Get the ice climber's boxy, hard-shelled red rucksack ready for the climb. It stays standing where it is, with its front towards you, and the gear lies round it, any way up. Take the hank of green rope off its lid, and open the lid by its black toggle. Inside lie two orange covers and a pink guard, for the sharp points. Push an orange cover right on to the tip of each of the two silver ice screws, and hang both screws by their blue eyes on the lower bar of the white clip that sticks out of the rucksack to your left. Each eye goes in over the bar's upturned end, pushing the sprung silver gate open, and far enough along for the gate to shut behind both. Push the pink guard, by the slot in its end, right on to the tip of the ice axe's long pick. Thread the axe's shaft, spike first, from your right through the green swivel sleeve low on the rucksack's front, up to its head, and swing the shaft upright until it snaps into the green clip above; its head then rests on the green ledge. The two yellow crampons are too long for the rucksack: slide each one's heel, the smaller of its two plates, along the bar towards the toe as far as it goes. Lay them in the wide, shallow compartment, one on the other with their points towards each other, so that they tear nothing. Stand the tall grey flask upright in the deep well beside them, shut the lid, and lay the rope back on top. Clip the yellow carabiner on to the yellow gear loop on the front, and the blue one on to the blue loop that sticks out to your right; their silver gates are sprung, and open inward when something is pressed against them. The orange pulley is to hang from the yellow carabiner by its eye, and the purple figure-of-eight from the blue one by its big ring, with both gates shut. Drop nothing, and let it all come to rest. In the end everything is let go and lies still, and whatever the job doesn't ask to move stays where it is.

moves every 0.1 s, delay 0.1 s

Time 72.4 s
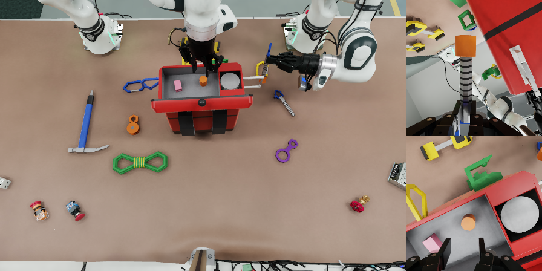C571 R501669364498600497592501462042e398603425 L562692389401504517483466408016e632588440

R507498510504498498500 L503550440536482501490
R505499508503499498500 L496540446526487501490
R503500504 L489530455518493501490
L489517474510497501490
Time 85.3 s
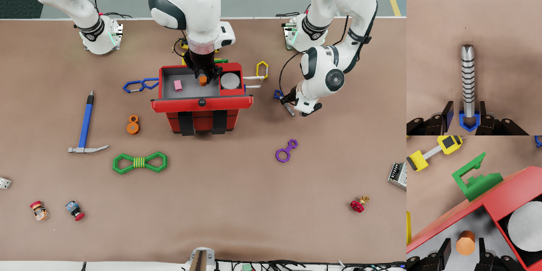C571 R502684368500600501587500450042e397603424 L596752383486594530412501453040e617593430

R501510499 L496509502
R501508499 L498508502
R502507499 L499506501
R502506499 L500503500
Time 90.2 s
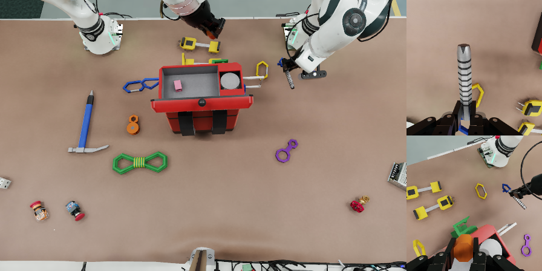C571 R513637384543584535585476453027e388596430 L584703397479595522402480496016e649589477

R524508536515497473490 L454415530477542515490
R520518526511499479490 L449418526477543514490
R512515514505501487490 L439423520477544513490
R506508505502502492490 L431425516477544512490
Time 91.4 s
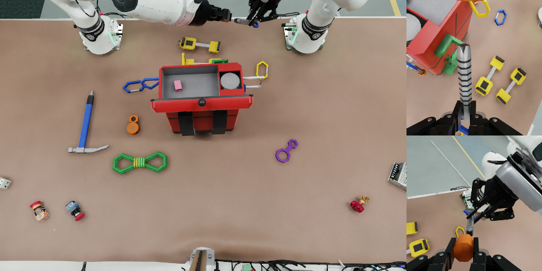C571 R520640395562563547578461451027e384593436 L542662410462593500451480585016e665594481

L487490493498504501490
L487491493499503501490
L488493494
L490496496
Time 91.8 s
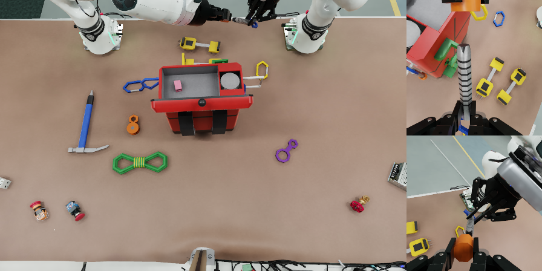C571 R520641395562563547578461451027e384592437 L540660409462592499453481586016e663593480

L493499498
L496500500
hold
L501499503
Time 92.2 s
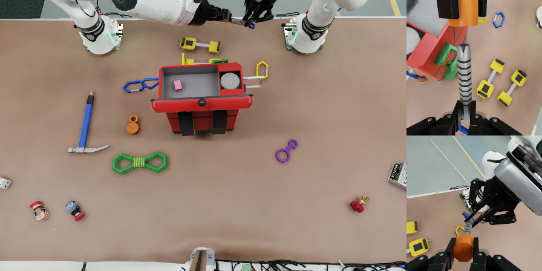C571 R520641395562563547578461451027e384592437 L538660408463593499454482587016e661592478

L502499503
L502499502
L503499502
L503499501
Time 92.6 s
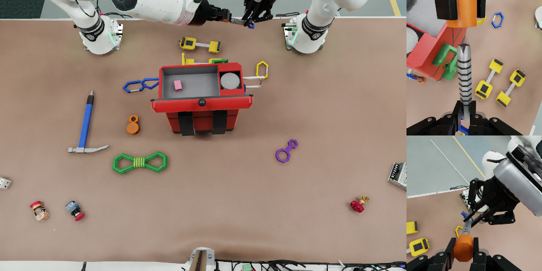C571 R520641395562563547578461451027e384592437 L538660408462592500454481587016e661592478

L503499501
L503499501
L503500502
L503500502
L503501502
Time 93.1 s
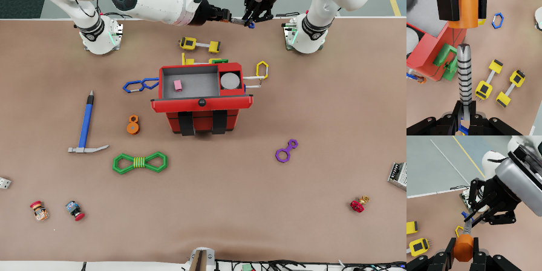C571 R520641395562563547578461451027e384592437 L538659408462592500454481586016e661592479

L503502502
L502502502
L501502501
hold
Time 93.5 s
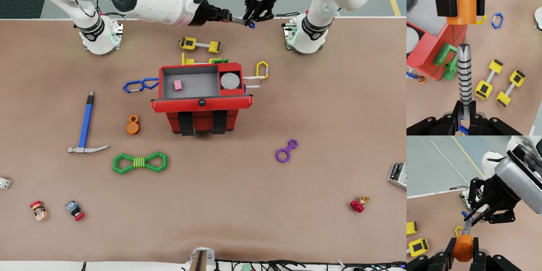C571 R520640394562562547577460451027e384592436 L538659409462592500454481586016e662592479

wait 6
R501504501
R502507502
R503509503500501500490
R503511502
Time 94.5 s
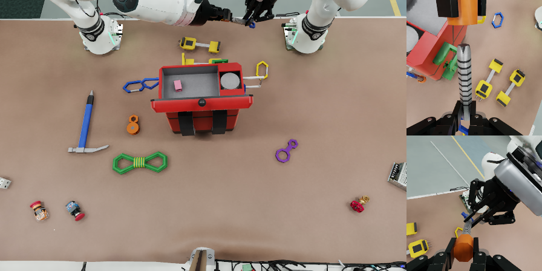C571 R521641395562562548578461451027e384593436 L539660409462592500454481586016e662592479

R503511501
R504510501
R505509501
R505509501
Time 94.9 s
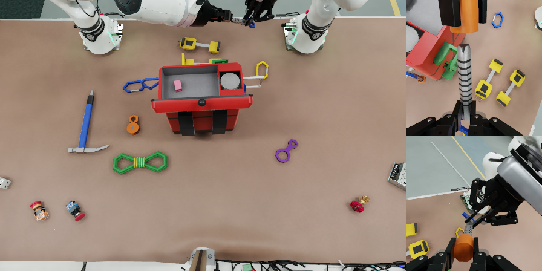C571 R521642396562562549578461451027e384593436 L539660409462592500454481586016e662592479

R505509501
R504508500
R503507500
R502506499
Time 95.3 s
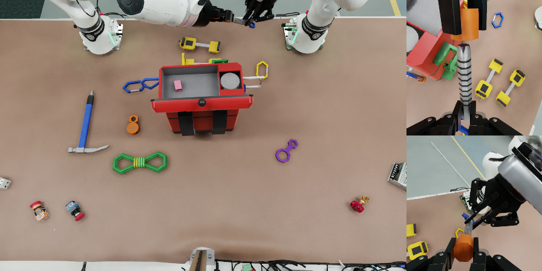C571 R522643397562562549578461451027e384593436 L539660409462592500454481586016e662592479

R501506498
R501506498
R501506498
R501505499
R500503500
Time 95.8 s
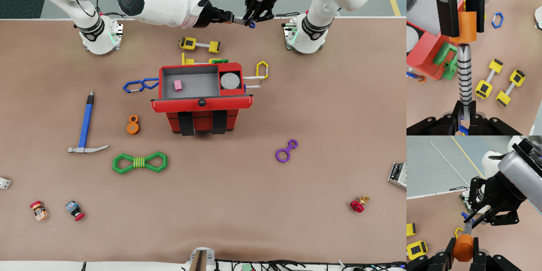C571 R523644396562562548577461450027e384593436 L539660409462592500454481586016e662592479

hold
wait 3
R498497499498501500490
R497495499498502501490
R498497500498502501490
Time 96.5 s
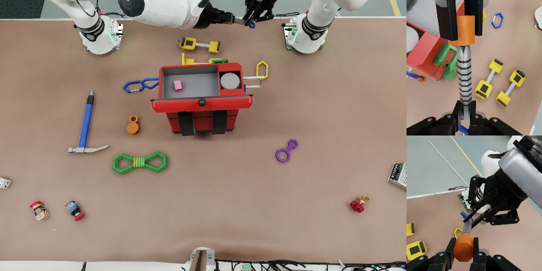C571 R523644396563561547577460450027e384593436 L538660409462592500454481586016e662592479

R498499501
R499502501
R500504502
R499503502
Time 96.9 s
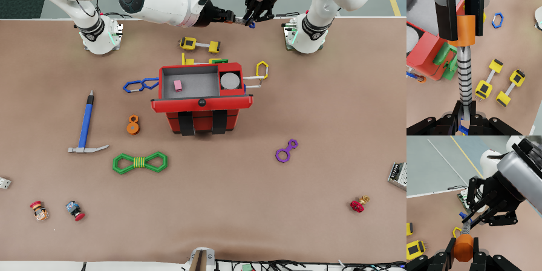C571 R524644397563562546576459450027e384593437 L538660409462592500454481586016e662592479

R499502501
hold
hold
hold
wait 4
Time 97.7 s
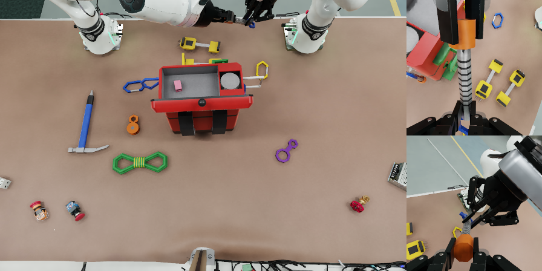C571 R524644397563562546576459450027e384592437 L538659409461592500454481586016e662592479

hold
hold
hold
R499501499
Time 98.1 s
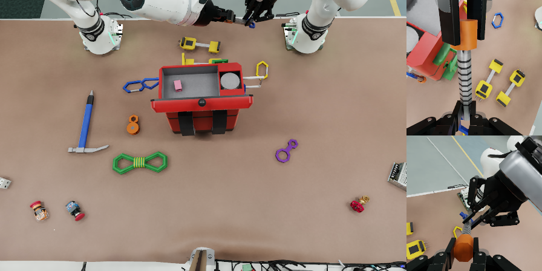C571 R524644397563563545576460450027e384592438 L538660408462592500454481586016e661592479

R499501498
R497499497
R495497496501499500490
R495497496
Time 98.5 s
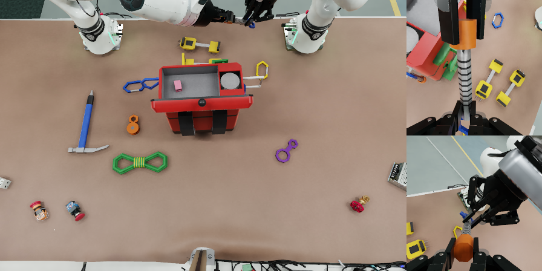C571 R523645397563563545576460449027e384592438 L538660408462592500454481586016e661592479

R497497499
R499498502
R500499504501497500490
R501500505501497500490
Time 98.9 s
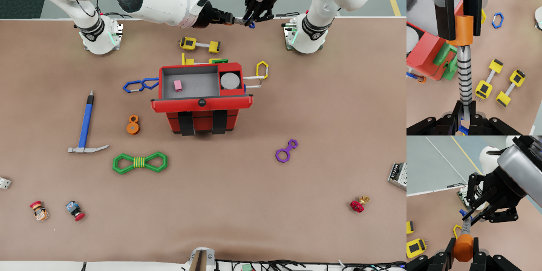C571 R523645396563563545576460449027e384592438 L538660408462592500454481586016e661592479

R501500505501497500490
R501500505
R501500504
R501500504
R502500503
R502500501
hold
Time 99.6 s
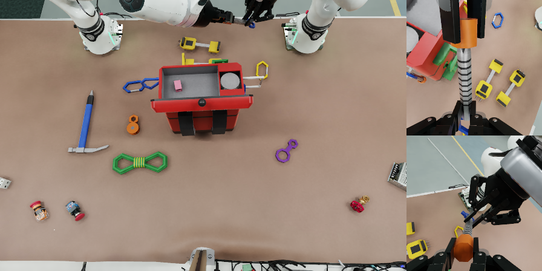C571 R523645397563563546577461449027e384592438 L538660408462592500454481586016e661592479

R501500498
R501499498
R501499498
R502499499
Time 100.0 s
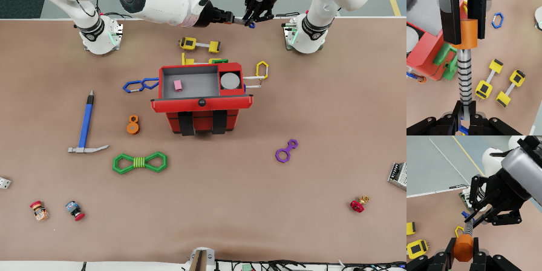C571 R523645397562563547577461450027e384593437 L538660408462592500454481586016e661592479

hold
hold
hold
hold
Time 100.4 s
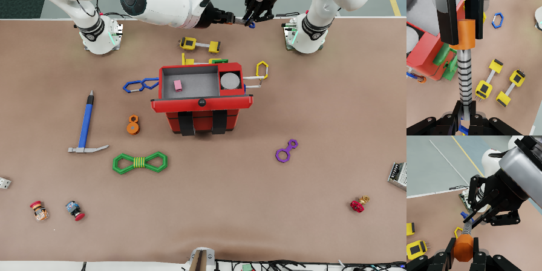C571 R523645397562562547577460450027e384593435 L538660408462592500454481586016e661592479

R501501501
R502503502
R505506504
R507508505
R508509505
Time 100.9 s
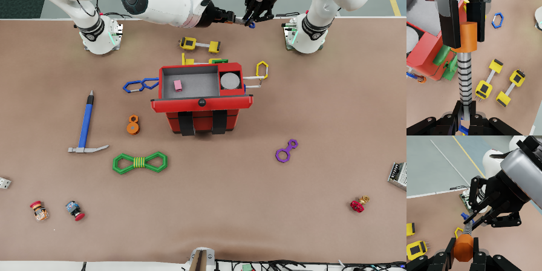C571 R524645398562563548578460451027e385593435 L538660408462592500454481587016e661592479

R507508505
R508508505
R509508506
R510509506
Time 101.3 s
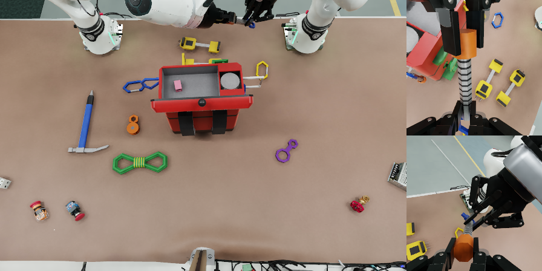C571 R525647399561563548578460452027e385594434 L538660408462592500454481587016e661592479

R510509506
R508507505
R506505503
R505504503
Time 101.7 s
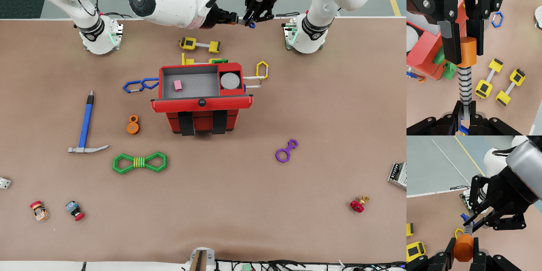C571 R526648400561563548578460452027e385594434 L539660409462592500454481587016e661592479

R505504503
R505504503
R505504503
R505504503
R504504504 L499498500
R503503504 L498497500
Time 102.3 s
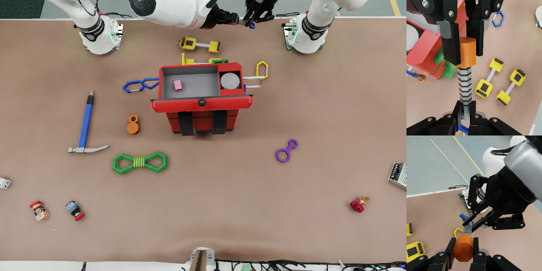C571 R527649400562563547578460451027e386594434 L539660409462593501453481586016e661592479

R502502503 L498496500
R502502503 L498496500
R502502503 L498496500
R502502503 L498496500
R502502503 L498496500
R502502503 L498496500
R502502503 L498496500
R502502503 L498496500
R502502503 L498496500
R502502503 L498496500
R502502503 L498496500
R502502503 L498496500
R502502503 L498496500
R502502503 L498496500
R502502503 L498496500
R502502503 L498496500
R502502503 L498496500
R502502503 L498496500
R502502503 L498496500
R502502503501501499516 L498496500
R502502503501501499516 L498496500
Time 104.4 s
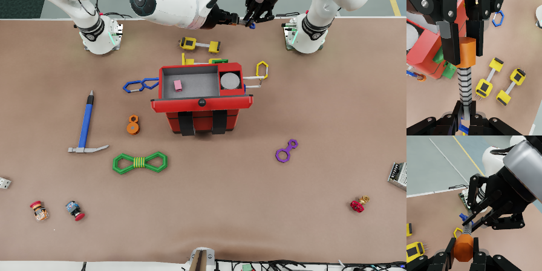C571 R527649399562563547577460451027e386594434 L539660409462593501453481586016e661592479

R502502504501501499516 L498496500
R501501503501501500509
L505507505
R498496497 L507512505502500497490
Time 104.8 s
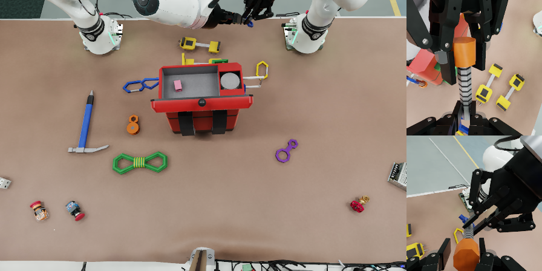C571 R528650401562563547577461450043e386594434 L537656407459591498454481587016e661592479

R497496497 L507512505502500497490
R497496497 L506510504
R497497497 L504507503
R497498498 L503503501
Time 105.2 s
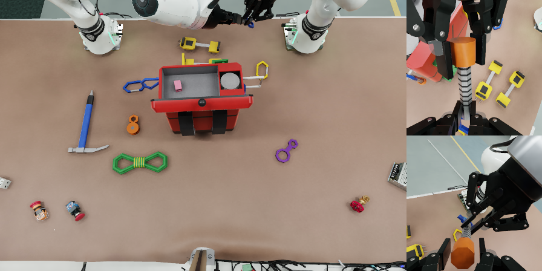C571 R528650400563562547577461449043e386594434 L538659409461592500454481587016e661592479

R498498500
R493492497
R488487494
R483483490
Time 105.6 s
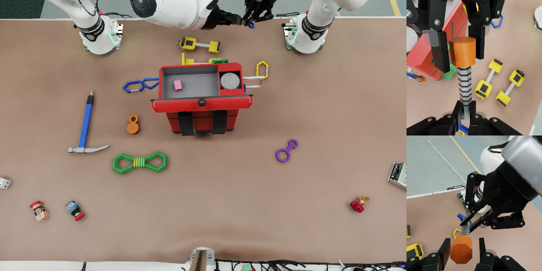C571 R528649400563562547577461449043e386594434 L538660409462592500454481587016e661592479

R480481488
R479485488502504505514 L504503509505497498490
R480489489506509509514 L507507519511493495490
R480494489513518517514 L513514519522487492490
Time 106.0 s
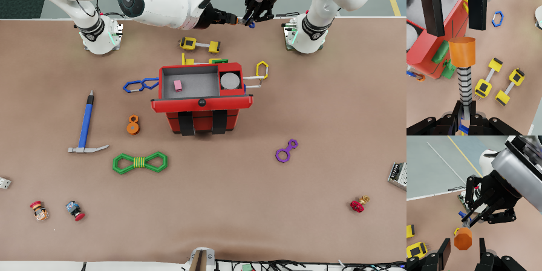C571 R522643395563562547576465445056e384593436 L539661411464593503451478584016e661592479

R479497489518524523500 L516519515530482490490
R475499486520528527500 L517522502535478489490
R472501482520530529500 L515525491538476490490
R468505479520532530500 L512528483540476491490
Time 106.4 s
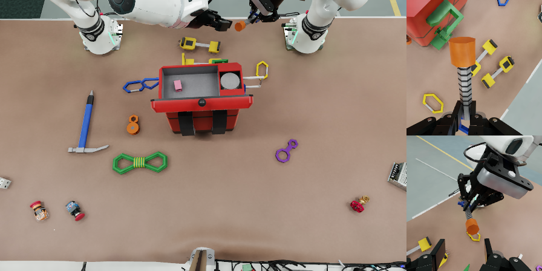C571 R517641392561565546563497422058e383592437 L547667417470592526433460562016e658591476

R466507477519532530500 L511529479541475492490
R462509475519533530500 L510529477541475494490
R460510474518533530500 L510529475541474495490
R457511472518534529500 L511529474541474497490
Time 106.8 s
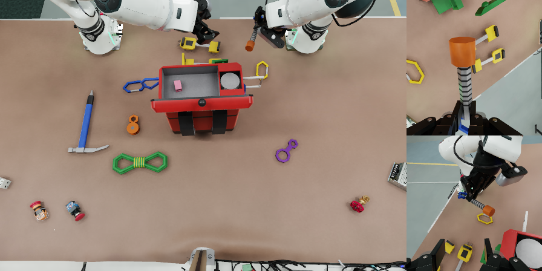C571 R509642387557569543535528410058e383591439 L552674414466579551420447528016e649587468

R454512471517535529500 L512529472541473499490
R451514469517536529500 L512529470540473501490
R449516469516536528500 L512530468539472503490
R447518469516537528500 L512531467538472505490
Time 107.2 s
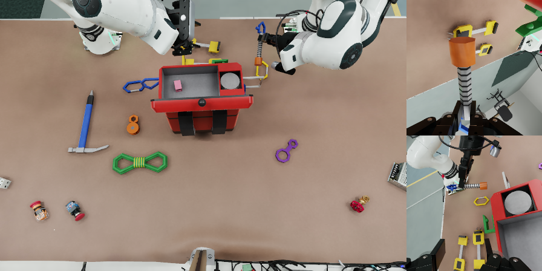C571 R496645378553575539486553417058e381591440 L557682408445549568420445475016e637586453

R445520469515537528500 L513533466537472507490
R443522469515538527500 L514535465536471509490
R442523469514539527500 L515537464535471511490
R440525470514539527500 L515539463533470513490
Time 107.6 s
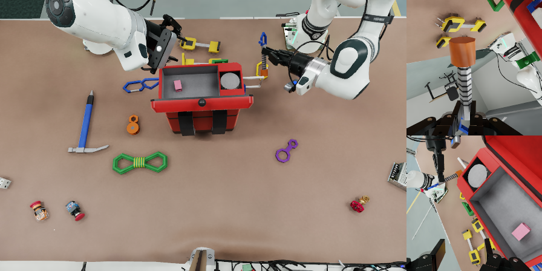C571 R482649368548580535444559442058e379590440 L560688399422517561439457434016e626590436

R438526470514540526500 L515540463532469515490
R437527471513540526500 L514541461531467516490
R436528471513540525500 L514541460530466517490
R436529471512541525500 L509540457527467517490
